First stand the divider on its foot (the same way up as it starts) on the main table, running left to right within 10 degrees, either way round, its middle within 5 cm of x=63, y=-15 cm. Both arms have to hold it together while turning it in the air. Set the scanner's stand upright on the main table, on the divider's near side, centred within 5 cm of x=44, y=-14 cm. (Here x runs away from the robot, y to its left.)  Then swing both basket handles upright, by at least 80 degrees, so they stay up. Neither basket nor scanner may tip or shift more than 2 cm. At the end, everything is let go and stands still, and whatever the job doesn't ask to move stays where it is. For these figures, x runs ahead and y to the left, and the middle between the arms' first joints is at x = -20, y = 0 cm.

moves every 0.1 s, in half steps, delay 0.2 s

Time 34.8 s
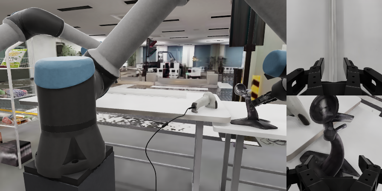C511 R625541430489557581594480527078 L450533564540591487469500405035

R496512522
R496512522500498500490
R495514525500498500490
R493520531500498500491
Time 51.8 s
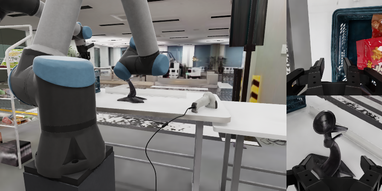C511 R487518494485557581593480531085 L393504585510594533474534410035

L502518508
L502516508
L501514506
L501512506
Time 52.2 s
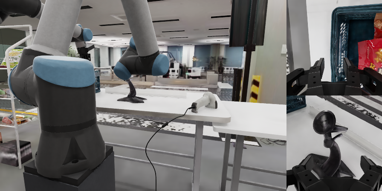C511 R487518494485557581593480531085 L393508587510594533474534409035

L501512506
L500512504
L502510504
L502508504
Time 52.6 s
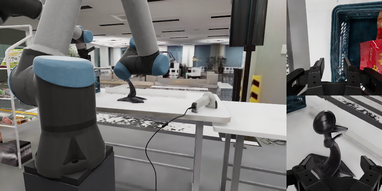C511 R487518494485557581593480531085 L393510588510594533474534410035

L502510504
L502508504
L502506504
L502506504
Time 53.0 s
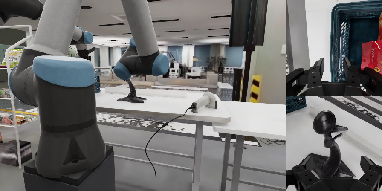C511 R487518494485557581593480531085 L393511588510594533474534409035

L502504504
L502504504
L502504504
L502504504
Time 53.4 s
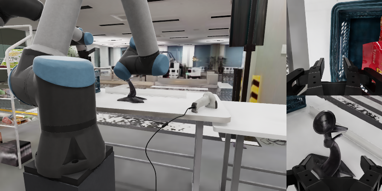C511 R487518494485557581593480531085 L393512588510594533474534409035

L502504504
L502504504
L502504504
L502504504
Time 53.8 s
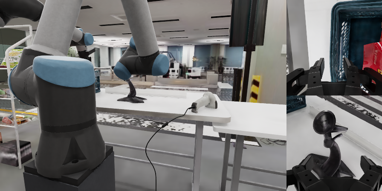C511 R487518494485557581593480531085 L393513589510594533474534409035

hold
L501500502
L500498500
hold
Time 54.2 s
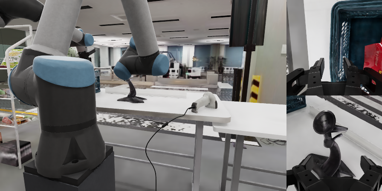C511 R487518494485557581593480531085 L394514589510594533474534410035

hold
L500498500500500500464
L500496500500500500464
L500496500500500500467
L500498500500500500482
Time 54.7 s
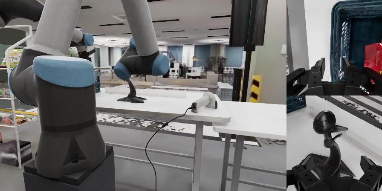C511 R487518494485557581593480531085 L394514589510594533474534410016

L500498500500500500486
L500498500500500500486
L500486496496500500486
L498476492490500503490
L498470492490500503490
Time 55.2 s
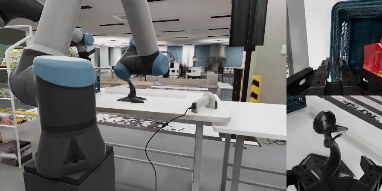C511 R487518494485557581593480531085 L394513589510594532474534409014

L498468492488500504490
L497470490487500505490
L496466488482500505490
L498480492488500504490
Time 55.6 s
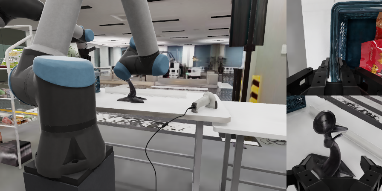C511 R487518494485557581593480531085 L393508587508597524474526407013

L497482490488500504490
L496480488487500505490
L496474484482500505490
L498478488486500503490
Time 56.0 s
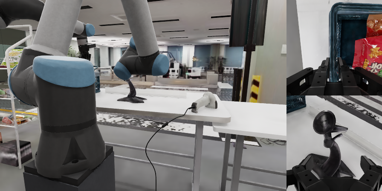C511 R487518494485557581593480531085 L392502584504599515473515405014

L496482484486500503490
L495480482485500506490
L494478480480500506490
L496482484485500506490
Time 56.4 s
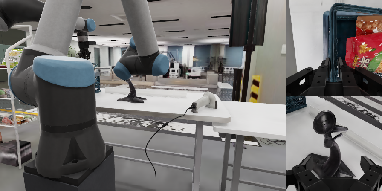C511 R487518494485557581593480531085 L391498581502600505473505404014

L495488482488500504514
L495490478490500503500
L492488472490500503500
L496490480492500502496
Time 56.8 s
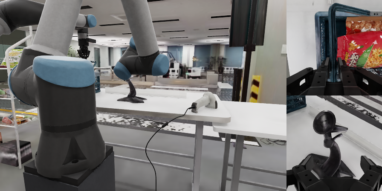C511 R487518494485557581593480531085 L390495578499600497473497404025

L494492480496500502491
L495490478496500502493
L491488471
L496492480
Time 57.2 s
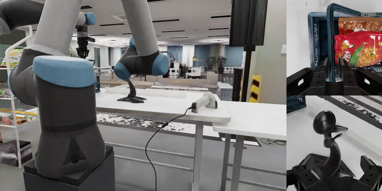C511 R487518494485557581593480531085 L389493574498600494473494404018

L496494480
L497492477
L493490470502500499500
L494490471
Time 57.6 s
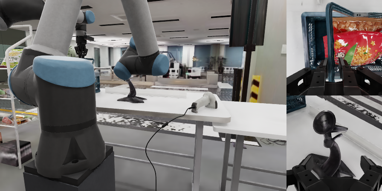C511 R487518494485557581593480531085 L387492570498600493473493404019

L494492471506500499500
L493492470508500498500
L492494468510500497500
L494496471508500498500
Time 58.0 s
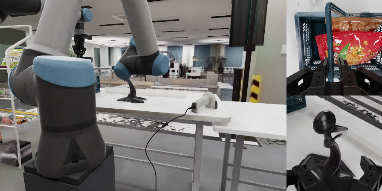C511 R487518494485557581593480531085 L386490564499600497473497404019

L496498471
L495500469
L491500466
L493502470
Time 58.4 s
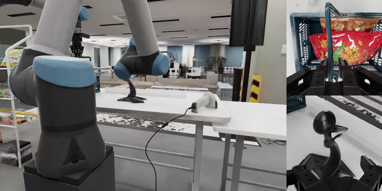C511 R487518494485557581593480531085 L384490559500600500473500404019

L497488481
L501476493
L502466499
L500468496500500500511
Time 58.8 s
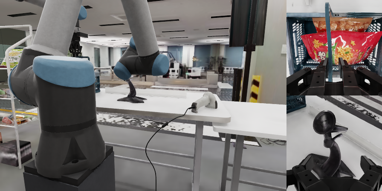C511 R487518494485557581593480531085 L383488556500600500473500404019

L500466491500500500511
L499468489500500500509
L498470488500500500506
L496472484500500500506
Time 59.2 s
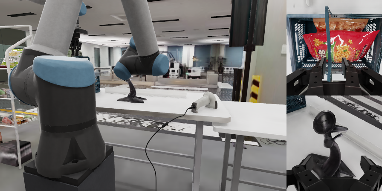C511 R487518494485557581593480531085 L383482555500600499473499404030

L497470481500500500505
L496470480
L498472479
L499482485
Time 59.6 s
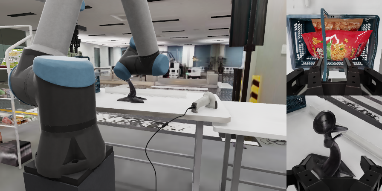C511 R487518494485557581593480531085 L382477552500600499473499404035

L500492491
L501500497
hold
hold
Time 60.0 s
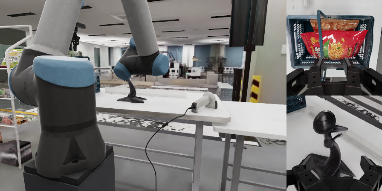C511 R487518494485557581593480531085 L382476550500600499473499404035

hold
L501506493
L497520477
L491542457
L484560436
L478574419
L472582404502502499500
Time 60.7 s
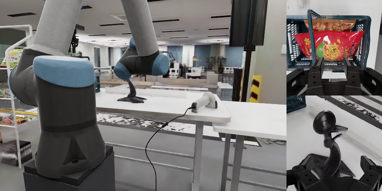C511 R487518494485557581593480531085 L380484542500600499473499404035

L468584400
L469578403
L474564421
L484542448
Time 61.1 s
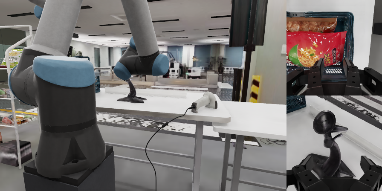C511 R487518494485557581593480531085 L374499524500600500472500404035

L492518477
L500504496
hold
hold
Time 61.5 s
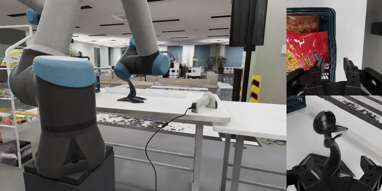C511 R487518494485557581593480531085 L372502519500600500472500404035

hold
L501510502
L501518502
L500524500
L500522500
L500522500
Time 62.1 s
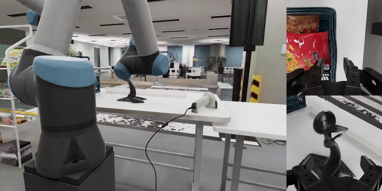C511 R487518494485557581593480531085 L372505519500600500472500404035

L500520500
L500520500
L499518498
L499518498
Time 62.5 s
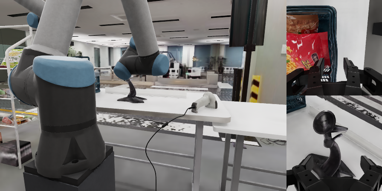C511 R487518494485557581593480531085 L372507519500600500472500404035

L499516498
L500514500
L500514500
L500514500
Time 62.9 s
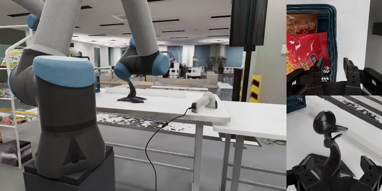C511 R487518494485557581593480531085 L372509519500600500472500404035

L500514500
L500512500
L499510498
L499510498
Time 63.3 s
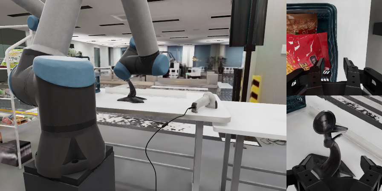C511 R487518494485557581593480531085 L373511519500600500472500404035

L499510498
L500510500
L500512500
L500512500
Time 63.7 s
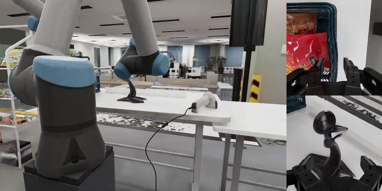C511 R487518494485557581593480531085 L372511519500600500472500404035

L499512498
L499510498
L499510498
L500506500
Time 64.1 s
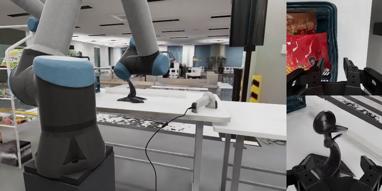C511 R487518494485557581593480531085 L372513519500600500472500404035

hold
hold
hold
L500502500498502501464
L500500500500502500464
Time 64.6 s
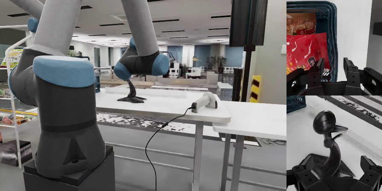C511 R487518494485557581593480531085 L372513519500600500472500404034

L500498500500502500467
L500498500500500500482
L500498500500500500486
L500498500500500500486
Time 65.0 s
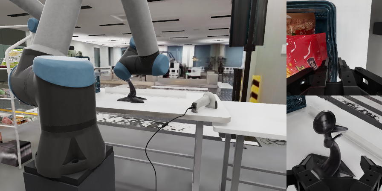C511 R487518494485557581593480531085 L372513519500600500471500404013

L500498500500500500486
hold
L502486504
L502476508
L503466510
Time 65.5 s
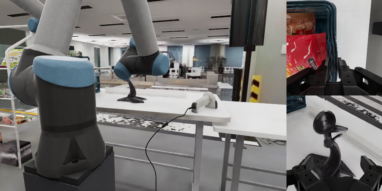C511 R487518494485557581593480531085 L372513519500600499472499404013

L501476506
L502474508
L504472512
L503464514
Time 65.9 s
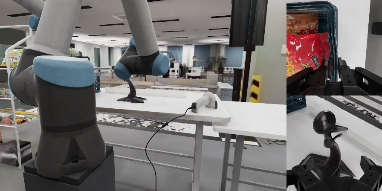C511 R487518494485557581593480531085 L373508520500600499472499404014

L502470512
L503472514
L504472516
L503470519
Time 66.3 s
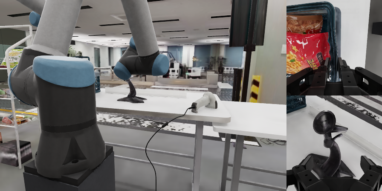C511 R487518494485557581593480531085 L374504522500600499471499404014

L502476517
L503476519
L504478520
L506474524
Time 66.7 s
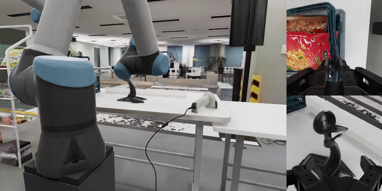C511 R487518494485557581593480531085 L375499526500600499471499404014

L502484517
L503486519500500500514
L505488522
L507484530
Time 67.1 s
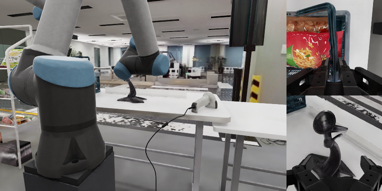C511 R487518494485557581593480531085 L375496528500600500471500404014

L504488520500500500496
L503490523513500495492
L505492527526500493493
L503494523523500492500
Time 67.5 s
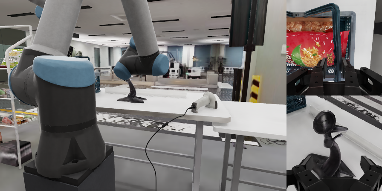C511 R487518494485557581593480531085 L377493533502600504471504404019

L504492520522500495506
L505492522526500493506
L504492520524498494505
L504490520521498493510
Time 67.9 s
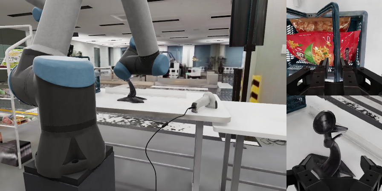C511 R487518494485557581593480531085 L378492537505598518472519406025

L506490524521500493510
L506490524523500492509
L506490524521500493513
L506488524521500493513
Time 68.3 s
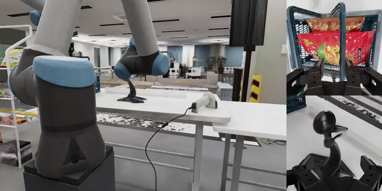C511 R487518494485557581593480531085 L379490542510594532473534410035

L507488530524500494512
L504492520516500496500
L504496520510500497512
L505500522504500500511
